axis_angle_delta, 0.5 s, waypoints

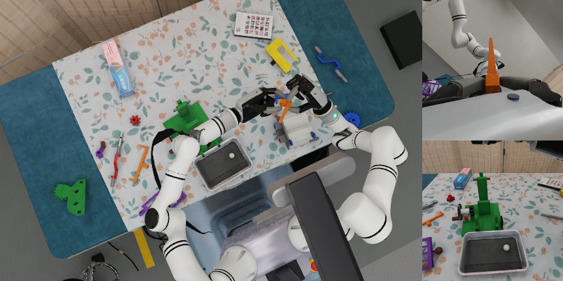R 353 -216 353, -10 97 24, 69 -10 72, 14, tips -11 77 128, -9 117 134, -17 87 82, -34 86 77, -53 91 74. L 362 -205 345, -53 -71 47, 47 -71 -52, 35, tips -5 66 135, -4 124 142, 7 85 85, 25 87 81, 44 93 78. Camera 255 77 1385, 10 -5 -99, -44 -90 0

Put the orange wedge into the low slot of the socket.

right position: -0.1 0.1 0.0; rotation: -0.06 -0.20 0.98 0.2; gripper: 3.3; thumb: 0.0 0.0 0.0; index: 0.0 0.0 0.0
left position: 0.0 0.0 0.0; rotation: 0.87 -0.48 -0.12 0.2; gripper: 0.0; thumb: 0.0 1.0 -0.3; index: 0.0 -0.8 -0.3
